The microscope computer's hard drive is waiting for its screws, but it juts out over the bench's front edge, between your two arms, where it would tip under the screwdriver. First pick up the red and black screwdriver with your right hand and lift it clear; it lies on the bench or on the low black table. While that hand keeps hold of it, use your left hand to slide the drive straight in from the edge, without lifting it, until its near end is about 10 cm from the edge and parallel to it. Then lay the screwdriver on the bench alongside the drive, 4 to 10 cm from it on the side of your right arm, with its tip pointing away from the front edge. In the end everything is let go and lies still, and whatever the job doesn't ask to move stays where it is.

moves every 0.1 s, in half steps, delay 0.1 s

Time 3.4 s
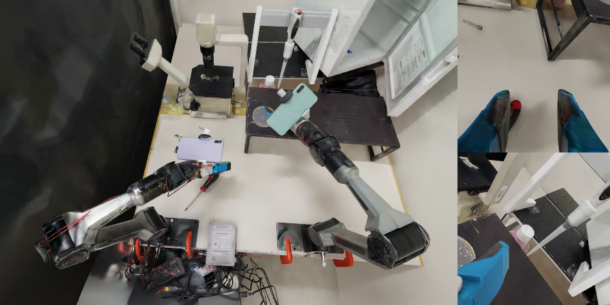C562 R543664392470535589564439546059 L495700341537577553593471478064

R461482480499486482500 L529488415479500493500
R470486484500490486500 L519488439484500496500
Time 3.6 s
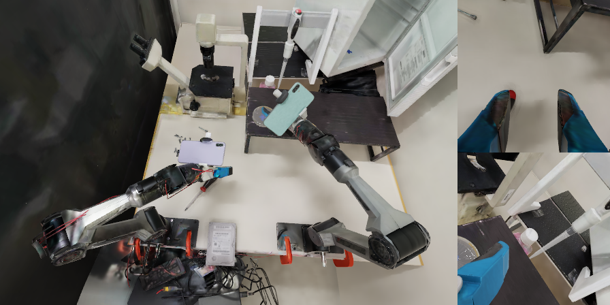C562 R540663390468537587560436548059 L497699335538579549592469478064

R472492483499488484500 L516490436484500496500
R469496483497486483500 L515488429484500496500
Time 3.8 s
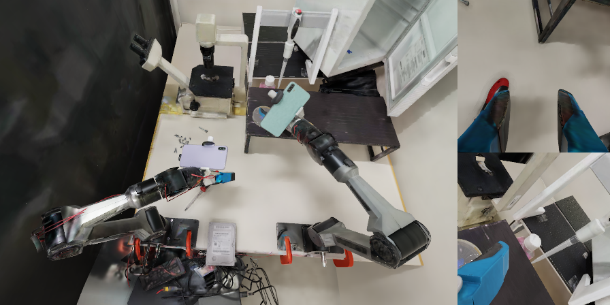C562 R537662389467538586556434550059 L499699330539581545592467479064

R463498480496484479500 L520488415480500494500
R470498484496488484500 L513488439484498496500
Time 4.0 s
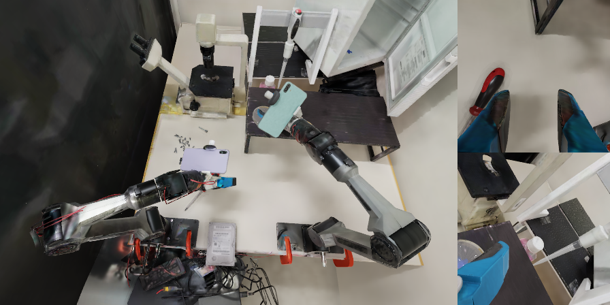C562 R534661387465541584550432554059 L501699322540583539592465481064

R470502481496488484500 L509488441486500497500
R469504480496486482500 L509488429483502497500
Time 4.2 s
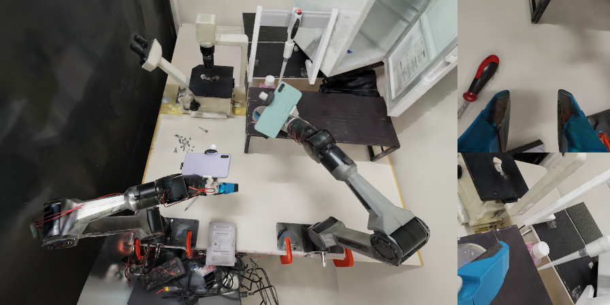C562 R532662385464544582547432557059 L502698318541584536591464482064

R463504477497482477500 L512488415480502497500
R473502484499486482500 L509488435483500497500
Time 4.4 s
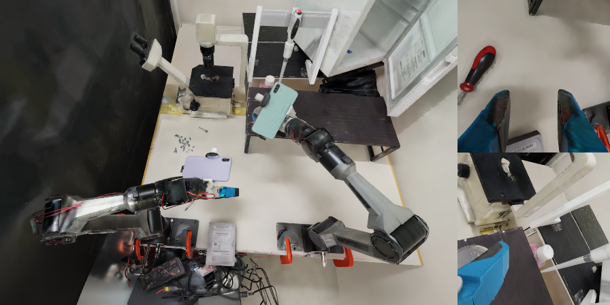C562 R529662384463546580542431559059 L502698313541585533591463482064

R473506481496486482500 L506490432482498498500
R470510479494486480500 L503492424480500500500
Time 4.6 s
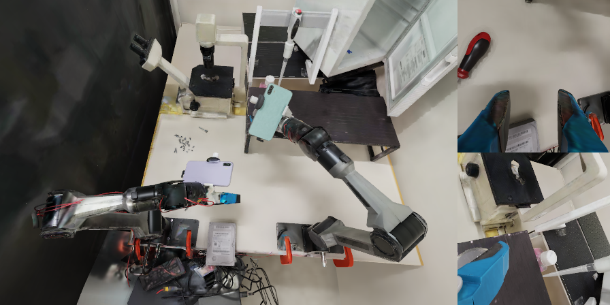C562 R527662382462549579537430561059 L503697307542586529591462483064

R465512473495482477500 L504494410479500501500
R473510479497486483500 L502496431484500501500
